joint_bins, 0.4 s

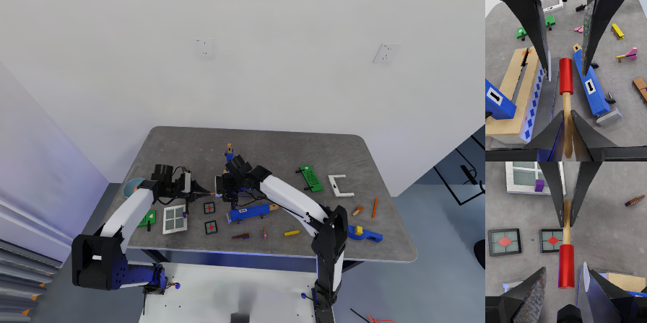R joints 50 109 101 -47 -13 -50, 302 90 198, 18 55 -81, 95 13 29, 32. L joints -2 77 54 -35 56 74, 298 149 192, 25 -83 -49, -95 -12 -28, 6. Camera -105 -5 890, 64 3 -77, 5 -100 1

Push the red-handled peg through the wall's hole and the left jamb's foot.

128 128 127 129 126 126 0 128 128 128 128 127 128 0
